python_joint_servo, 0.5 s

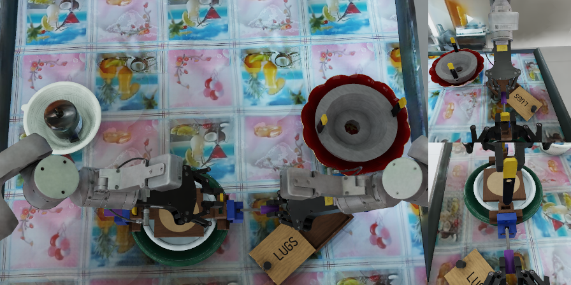R joints 83 65 -112 -112 50 10 34, 318 -89 100, 0 72 -69, 100 -1 0, 13. L joints -81 64 100 -116 -62 9 -36, 321 16 190, 0 -88 -47, -100 0 0, 13. Camera 130 21 1089, 30 -1 -95, -3 -100 0
right.servo_j([1.447, 1.126, -1.956, -1.954, 0.874, 0.173, 0.600])
right.gripper.move(0.013)
left.servo_j([-1.417, 1.114, 1.745, -2.021, -1.084, 0.149, -0.625])
left.gripper.move(0.013)

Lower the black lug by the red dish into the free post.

right.servo_j([1.454, 1.101, -1.950, -1.965, 0.884, 0.214, 0.578])
right.gripper.move(0.000)
left.servo_j([-1.370, 1.092, 1.772, -1.982, -1.052, 0.098, -0.614])
left.gripper.move(0.000)
